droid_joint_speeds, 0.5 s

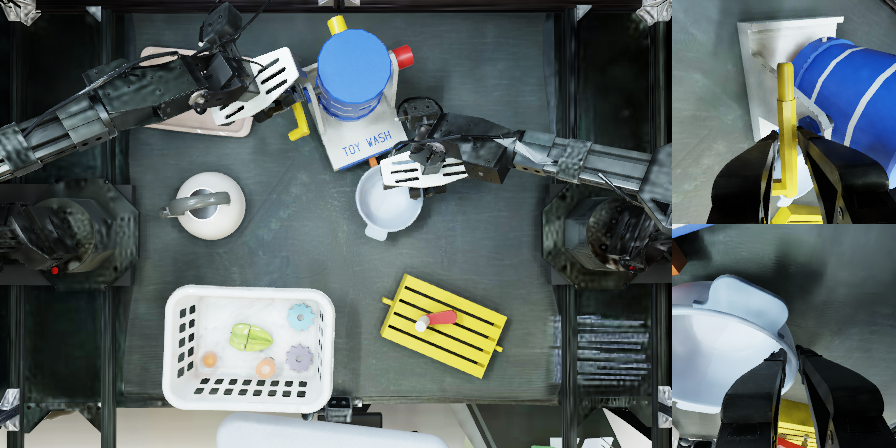R joints -23 12 25 15 60 53, 73 -142 43, -26 -3 -97, 12 -99 0, 5. L joints 31 1 20 -7 39 -77, 210 76 153, 19 -46 -87, 32 -81 50, 13. Camera 8 16 870, 1 -1 -100, 0 -100 1

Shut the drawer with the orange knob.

[0.01, -0.01, 0.00, -0.01, 0.01, 0.01, 0.56, 0.00, 0.00, 0.00, 0.00, 0.00, 0.01, 1.00]
